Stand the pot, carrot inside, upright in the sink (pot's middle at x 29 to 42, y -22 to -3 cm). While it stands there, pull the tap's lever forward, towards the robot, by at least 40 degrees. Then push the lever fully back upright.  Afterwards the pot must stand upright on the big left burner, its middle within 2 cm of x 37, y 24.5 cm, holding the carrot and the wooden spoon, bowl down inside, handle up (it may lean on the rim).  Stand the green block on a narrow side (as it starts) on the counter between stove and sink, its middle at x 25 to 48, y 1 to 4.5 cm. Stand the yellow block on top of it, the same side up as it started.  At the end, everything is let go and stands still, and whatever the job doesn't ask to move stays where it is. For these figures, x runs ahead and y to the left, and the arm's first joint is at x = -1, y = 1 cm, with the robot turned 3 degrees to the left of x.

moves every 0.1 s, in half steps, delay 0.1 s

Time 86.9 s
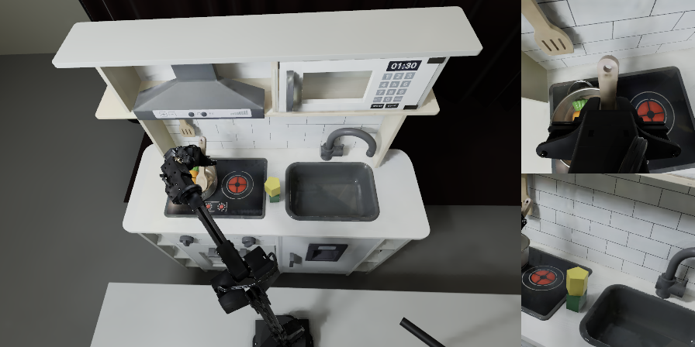C560 R452656354512578561402500520016

R507524510490502502490
R506520508490502502490
R507522510490502502490
R507522510490502502490
R507524510488502503490
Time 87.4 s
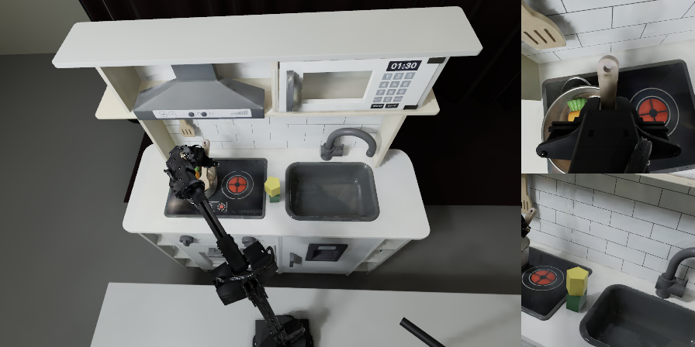C560 R452660355512583554402500521016

R506522508491502504490
R506520508493502503490
R506514508494502501490
R505510506
R505510506
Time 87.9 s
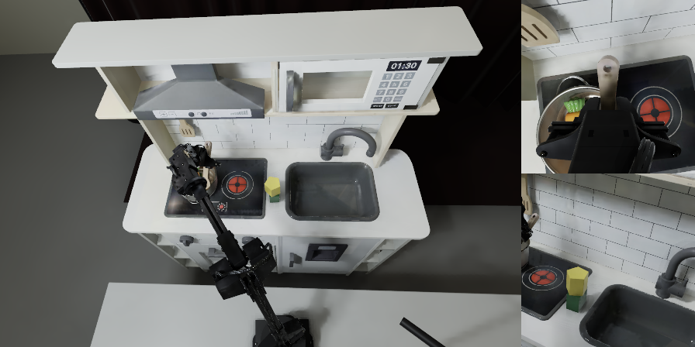C560 R452663356511586550402500521016

R505508506
R505508506
R505508506
R507508506
R507508506
R504508505
R504508503
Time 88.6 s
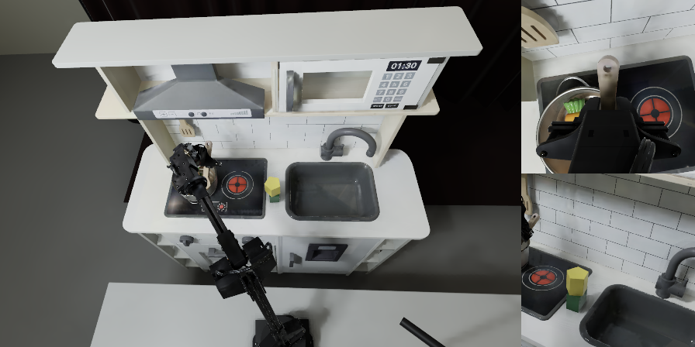C560 R453663356511586550402500521016

R504506503
R504508503
R504506505
R504506505
R504506503
R504506503
R504508503
R504508503
R504508503
R504508503
R504506505
R504506505
R504506503
R504506503
R504506503
R504508503498502501516
R504508503498502501516
R504508503498502501513
R504504505
R504504505
R504506503
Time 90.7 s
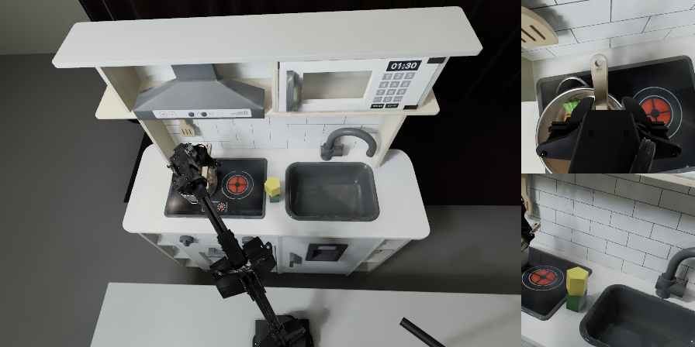C560 R453663356511586550402500521031

R504506503
R502482495
R501456488
R503436470501500502506
R505430454501498502506
R509426438502498504512
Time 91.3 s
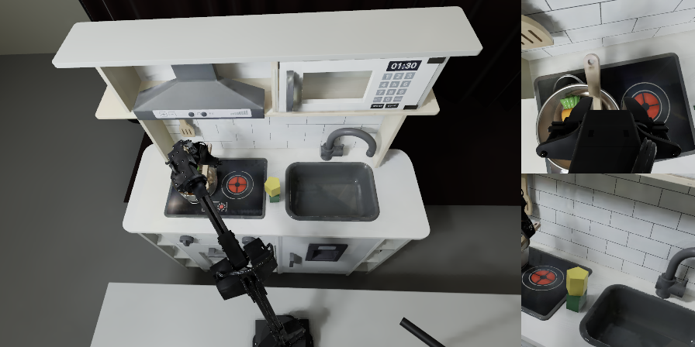C560 R455657353513587547403502524034

R509430430503498505509
R505446436502498504510
R504456447504498503506
R502476471
R499490487
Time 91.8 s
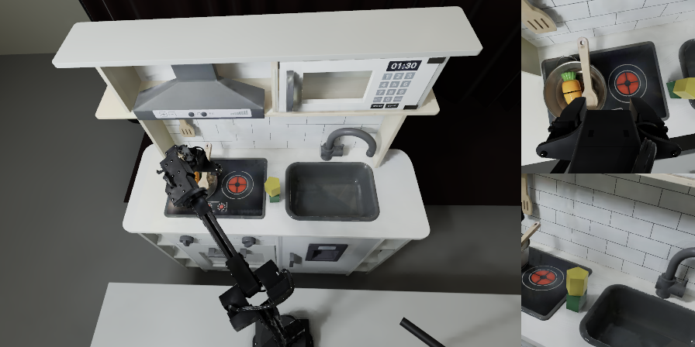C560 R457644340511587548403500523049

R498498496
hold
hold
hold
hold
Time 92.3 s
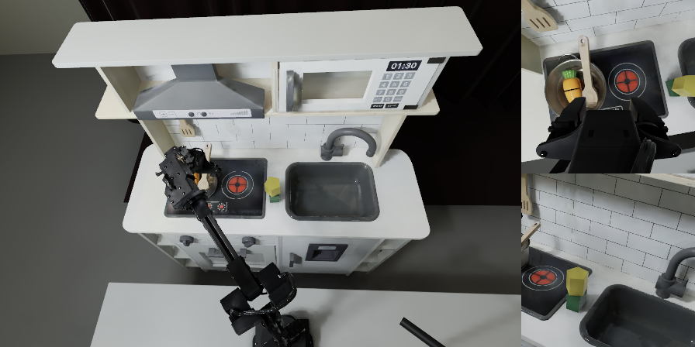C560 R457643339511587549403500523049

hold
hold
hold
hold
hold
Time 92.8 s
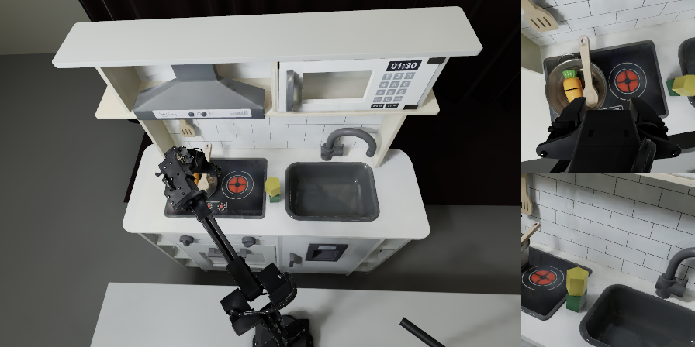C560 R457643339511587549403499523049

hold
hold
hold
hold
hold
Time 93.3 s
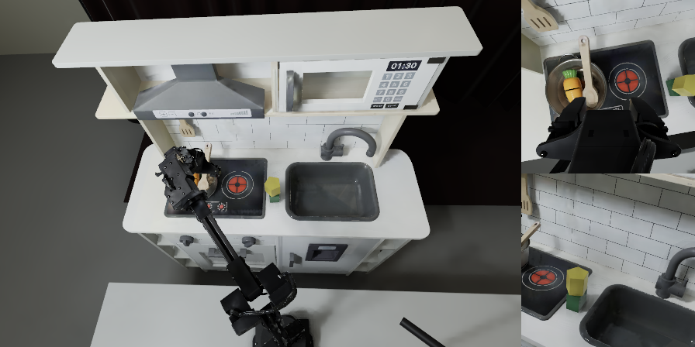C560 R457643339511587549403499523049

done
